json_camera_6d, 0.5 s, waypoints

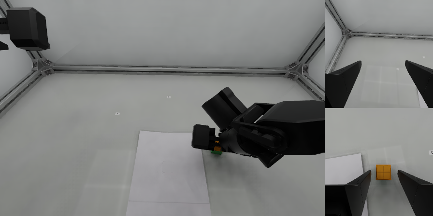R 178 104 434, 9 26 96, 98 12 -13, 51. L -299 -135 310, -5 -9 99, 100 -4 4, 86. Camera 439, 1 -70 -72
{"right": {"position": [0.178, 0.104, 0.434], "rotation": [0.153, -0.958, 0.244, 0.984, 0.124, -0.130], "gripper": 0.051}, "left": {"position": [-0.299, -0.135, 0.310], "rotation": [-0.036, -0.995, -0.096, 0.998, -0.041, 0.044], "gripper": 0.086}}

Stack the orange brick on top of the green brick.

{"right": {"position": [0.204, 0.102, 0.359], "rotation": [0.156, -0.957, 0.246, 0.983, 0.125, -0.134], "gripper": 0.051}, "left": {"position": [-0.299, -0.135, 0.310], "rotation": [-0.036, -0.995, -0.096, 0.998, -0.041, 0.044], "gripper": 0.086}}
